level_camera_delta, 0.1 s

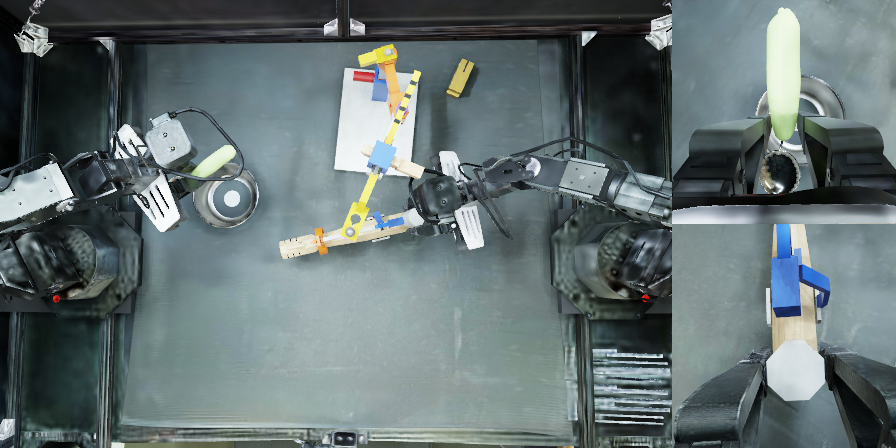R 102 755 67, -70 68 -23, -25 7 97, 28. L -236 705 133, 44 87 23, 50 -2 -86, 17. Camera 855, -2 100 8, 100 2 0

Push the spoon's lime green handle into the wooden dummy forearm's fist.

R500500500500500500472 L500502460499511498483
